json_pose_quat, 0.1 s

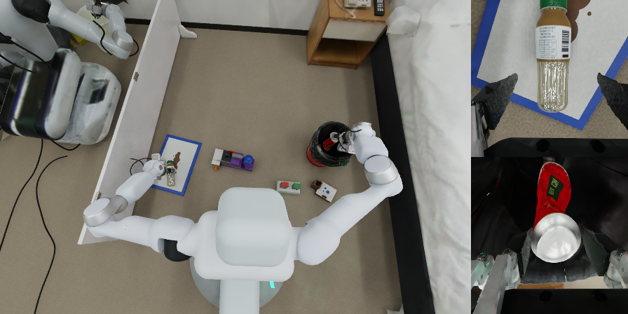R 599 -554 261, 36 2 -93, 11 99 7, 53. L 374 476 108, 19 4 -98, 20 -98 0, 88. Camera 29 30 1491, 32 1 -95, 5 -100 0
{"right": {"position": [0.599, -0.554, 0.261], "rotation": [0.182, 0.062, 0.981, 0.022], "gripper": 0.053}, "left": {"position": [0.374, 0.476, 0.108], "rotation": [0.011, -0.990, -0.100, -0.099], "gripper": 0.088}}

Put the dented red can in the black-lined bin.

{"right": {"position": [0.601, -0.554, 0.246], "gripper": 0.076}}
